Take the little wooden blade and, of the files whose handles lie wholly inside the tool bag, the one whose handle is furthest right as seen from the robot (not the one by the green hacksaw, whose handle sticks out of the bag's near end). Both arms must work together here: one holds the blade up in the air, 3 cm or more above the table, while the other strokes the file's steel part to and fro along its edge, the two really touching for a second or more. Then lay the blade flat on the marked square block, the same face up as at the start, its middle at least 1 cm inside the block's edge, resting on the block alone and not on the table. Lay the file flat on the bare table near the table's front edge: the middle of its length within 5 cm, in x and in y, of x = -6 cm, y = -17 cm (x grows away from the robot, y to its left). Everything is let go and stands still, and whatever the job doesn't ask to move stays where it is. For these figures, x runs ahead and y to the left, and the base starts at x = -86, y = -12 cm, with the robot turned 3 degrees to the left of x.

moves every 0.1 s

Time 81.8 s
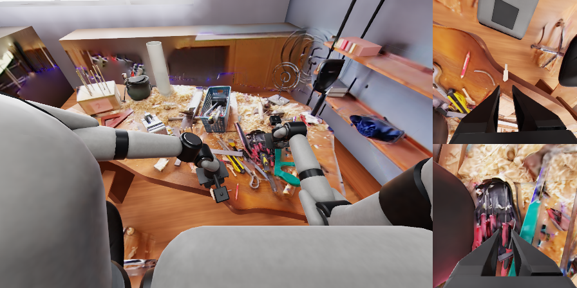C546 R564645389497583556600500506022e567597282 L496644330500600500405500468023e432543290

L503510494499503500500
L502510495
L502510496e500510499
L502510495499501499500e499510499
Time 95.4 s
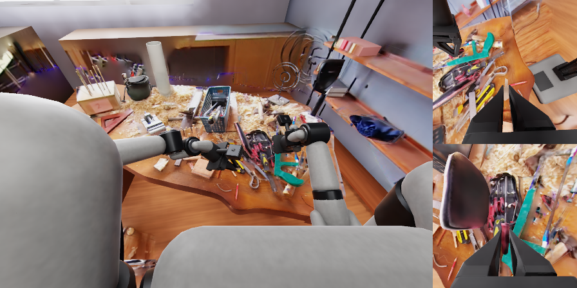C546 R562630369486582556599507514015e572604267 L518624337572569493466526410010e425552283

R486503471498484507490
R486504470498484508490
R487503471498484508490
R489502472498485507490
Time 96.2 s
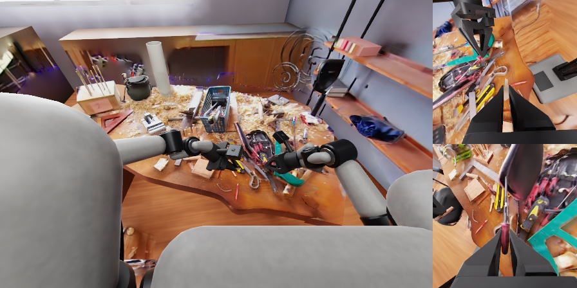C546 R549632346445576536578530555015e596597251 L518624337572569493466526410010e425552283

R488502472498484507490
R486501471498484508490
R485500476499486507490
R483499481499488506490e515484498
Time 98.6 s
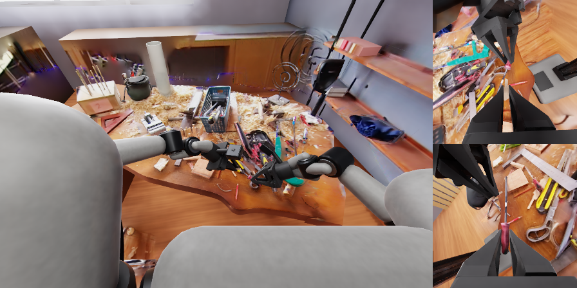C546 R532631330425565511549543576015e608585251 L518624337572569493466526410010e425552283

hold
hold
R499499497
R498498494
R497498492
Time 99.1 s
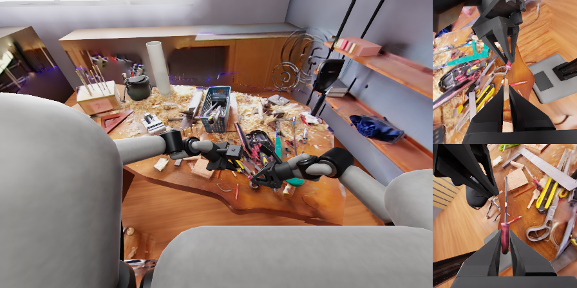C546 R532631329425565512549543576015e608585251 L518624337572569493466526410010e425552283

R495497491
R494498497e503494503
R491499501e501495509
R484499506
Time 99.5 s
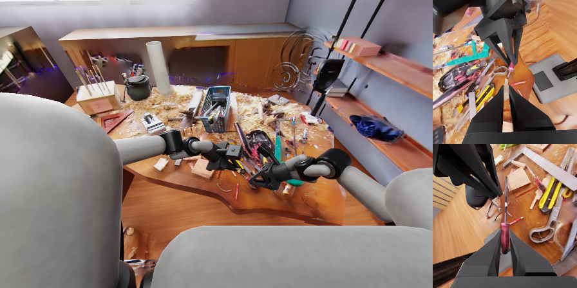C546 R530631329426566512550542575015e608585252 L518624337572570493466526409010e425552283

R479499509
R480498508
R485497507
R495496501e502495506
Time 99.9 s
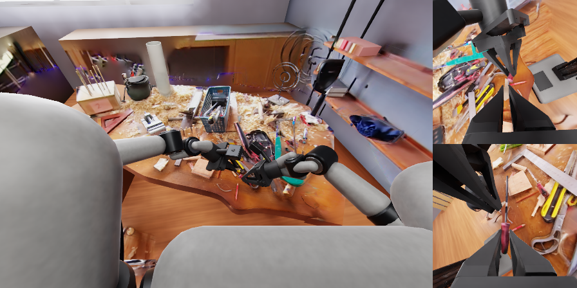C546 R524632332426566512550543575015e605587256 L518624337571570493466525409010e425552283

R502495495e508490500
R511495488
R514494485
R512496485
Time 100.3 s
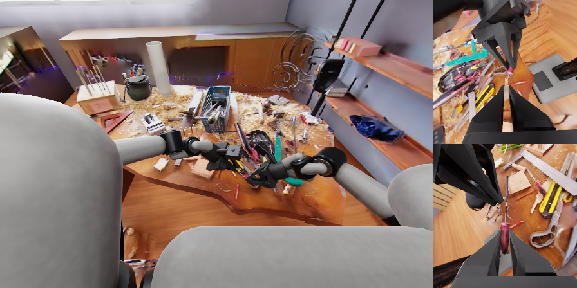C546 R529631329426566513550542576015e609583254 L518624336572570493466525410010e425552283

R510499486e514484492
R500498493e507489501
R494499500
R484500508
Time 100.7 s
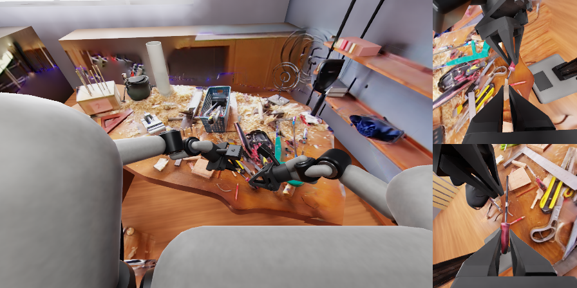C546 R530631328426566512550542575015e612579253 L518624336571570493466525409010e425552283

R479500511
R481498510
R484496508e493501513
R495495502e502494507
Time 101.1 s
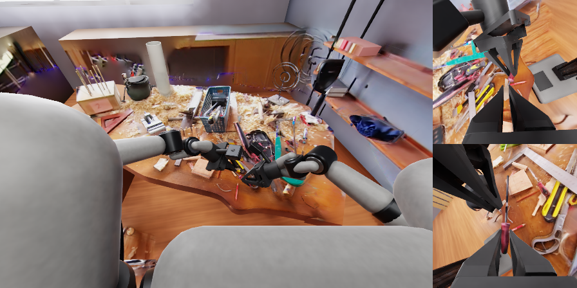C546 R524633331426566512550543575015e607583259 L518624337571570493466525409010e425552283

R502493496
R510494489
R514494484
R513497484
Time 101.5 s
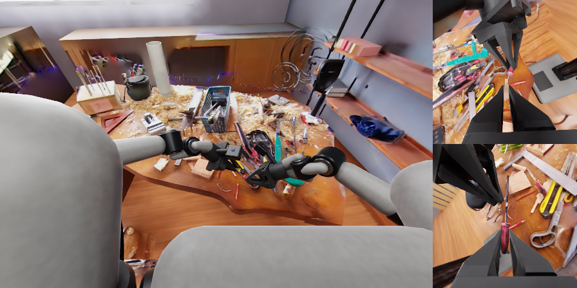C546 R529631329426566513550542576015e611578256 L518624336572569493466526409010e425552283

R511499486e514480494
R500498494e506487502
R494500501
R484499508
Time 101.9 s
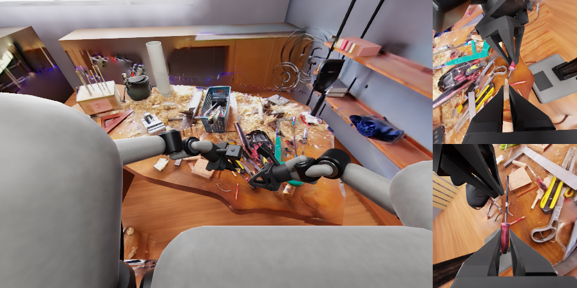C546 R529631328426566512550543575015e613575256 L518624337571570493466525409010e425552283

R479500511
R480498510
R483496507
R494496500e501495505
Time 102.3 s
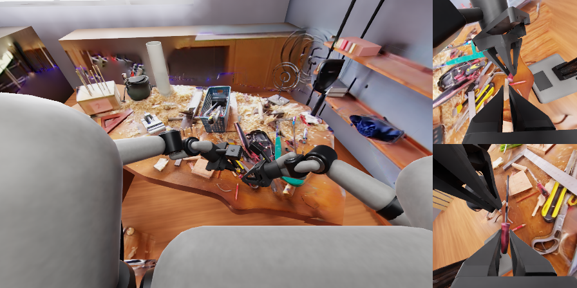C546 R524632332426566512550543575015e609579260 L518625337571570493466525409010e425552283

R501495494e508488500
R507494491
R508495490
R506495490
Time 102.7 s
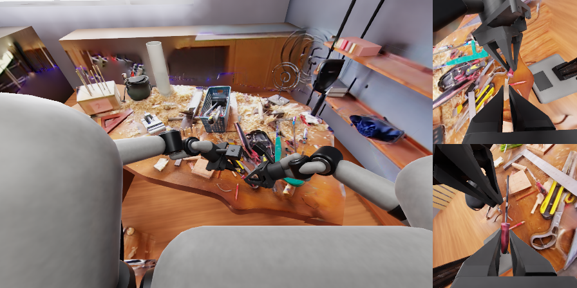C546 R527631330426566513550542576015e612575259 L518624336571570493466525409010e425552283

R505498491
R504498492
R503497493e507485500
R503496493e508482501
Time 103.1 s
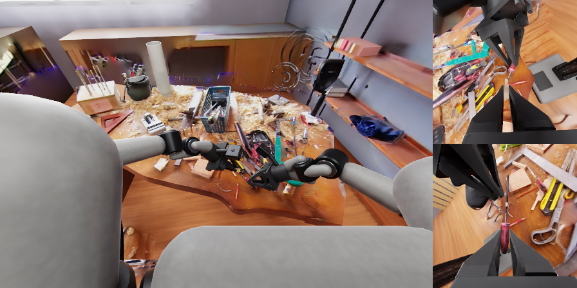C546 R529631328425565513550542576015e614572258 L518624336571570493466525409010e425552283

R505496492
R503498494
R499497496
R498498497
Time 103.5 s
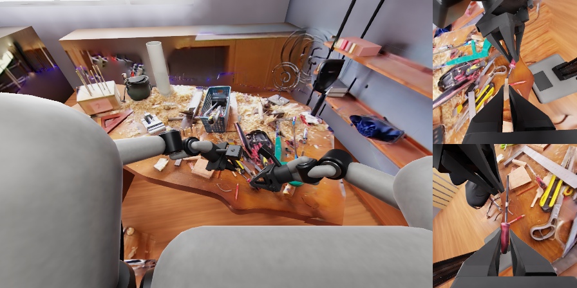C546 R531631327426566512550542575015e616568258 L518624337571570493466525409010e425552283

R497497497
R497497497
R497498497
R498498498
R498498498
R498498498
R498498498
R498498498
R498498498
R498498499
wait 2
R505501499500499500490 L489501509498495503491
R511503498 L477503519497491506491
R513505498500498500490 L474503522497490506491
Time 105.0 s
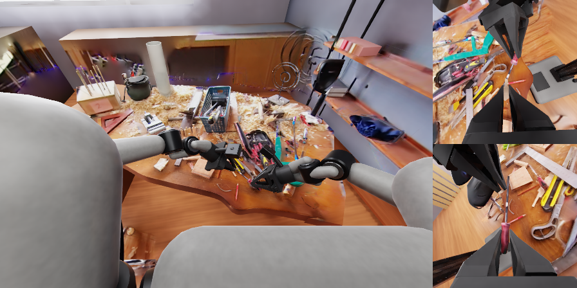C546 R532631326425565511548543576015e617567257 L515625338570571494470521407010e424551283

R509507502502496498490 L466503529498488508491
R504507506504494496490 L465503529497487509491
R503508509505495495490e497498509 L472501523497490507491
R501508514506494494490e495500513 L475501520496491506491
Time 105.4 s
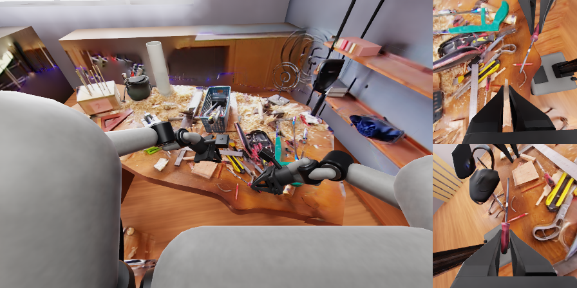C546 R532633325425566505542541581015e616567259 L503628349562579502484515402010e424549284

R499508519508492493490 L473502521495490506491
R496505520508492494490 L475501521496491506491
R495507517508492494490 L477501520496491506491
R495509518509491493490 L478501520496490506491
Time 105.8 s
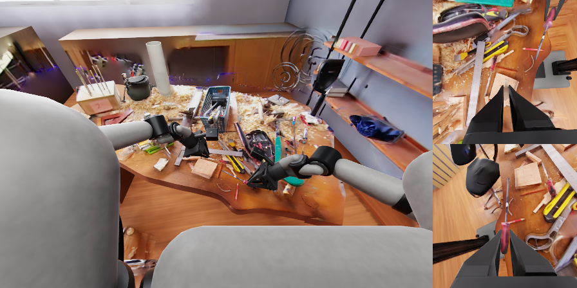C546 R529636329429570502532531590015e613570264 L490630358553585506498508400010e425547285

R496508516507492494490 L482500518496491505491
R494507519508491494490 L486501515496490506491
R492509522510488492490 L489504513495488508491
R489510523511486492490 L496506508495486508491
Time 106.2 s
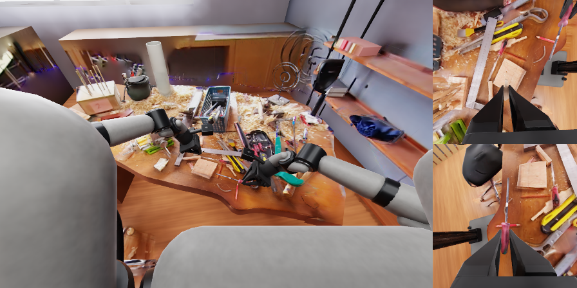C546 R525640333435576497519520596015e608573270 L482633364542590509515502401010e427548288

R488508524511486493490 L502507504495486508491
R490509524511487492490 L507508501495487508491
R489509523511487492490 L508509500494487509491
R489509521510488493490 L506510499494486509491
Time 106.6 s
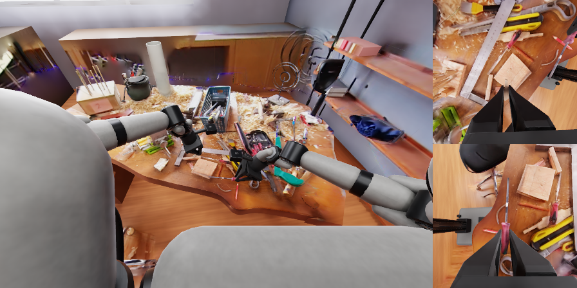C546 R519644339442582494500508600015e601575277 L482636365527596509536499407010e433550292

R491510520510489494490 L506509499494486509491e518513512
R496514516507493495490 L508509499494487508491
R499516511505496497490 L508510500495487508491
R502517508503499498490 L506513498494486508491
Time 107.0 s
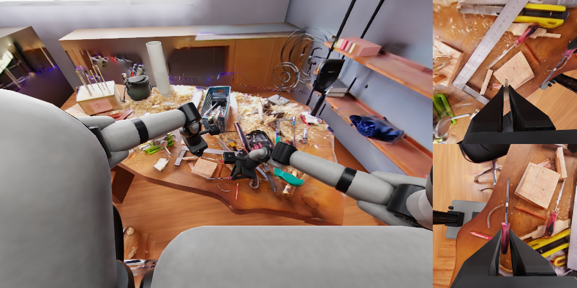C546 R516649343446584494491502600015e597576281 L482639365514599507552498415010e440554297

R503516506 L507512499494486508491
R504515504 L508513499495488507491
R504512504 L509515498495490506491
R504508505502501498490 L507517497497493503491
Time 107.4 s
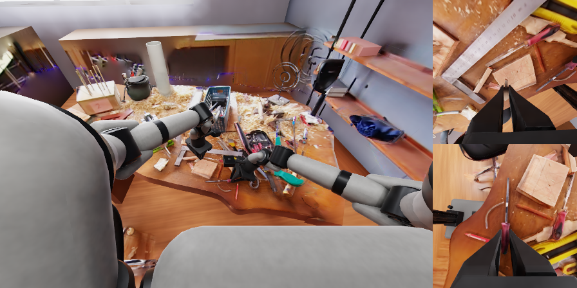C546 R516653343446584493490502599015e595578281 L483645366502600501568499427010e451559301

R504505506503501498490 L505515498499497502491
R504504506503501498490 L504513498e510502503
R504504505 L503510499499499501491
R504504505 L504508499
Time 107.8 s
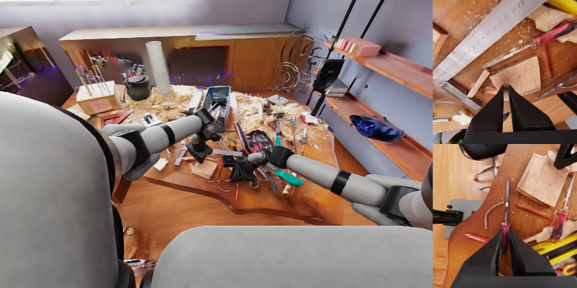C546 R516654343447584493490502599015e595579281 L482651365499600499571500429010e454562302

R504504505 L506504501
R504504505 L505506501
R503502504 L502506501
R503501503 L502505499
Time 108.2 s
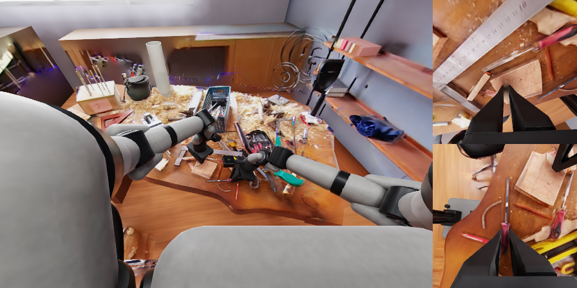C546 R516654344447585495490500600015e594579281 L483652366499600500571500429010e456562303

R503501502 L504505498
R503501501 L504503499
R503501501 L504502499
L503501499
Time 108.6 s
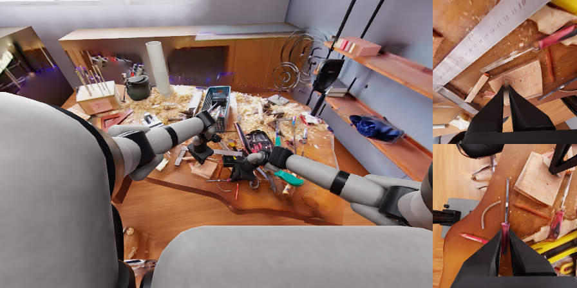C546 R516654344447585495490499600015e594579281 L483653365499600499571500429010e456562303

L503501499
L503501500
L503500500
L503500499
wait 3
R501500500500500500514 L500500500500501499519
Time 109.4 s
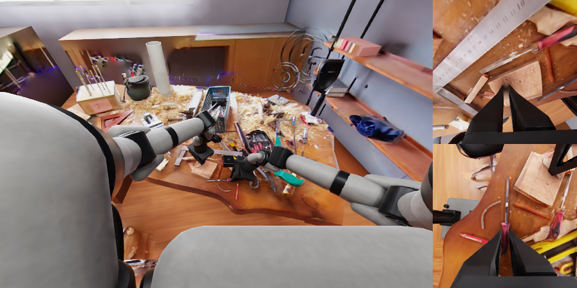C546 R516654344447585495491499600015e594579281 L484653365500600500570500429010e457563303

R501500500500500500512 L500500500500501499519
R501500500499500500511 L500499500500500500516
R495495499
R495495499
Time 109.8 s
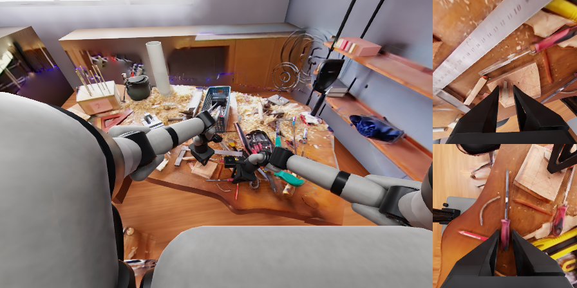C546 R518656345448586496491500600025e595579281 L484653365501600500570499429027e456563302

R496496500 L498499500
R496496500
R498488500 L498490500
R498480500 L498481500
R502470500 L493469498
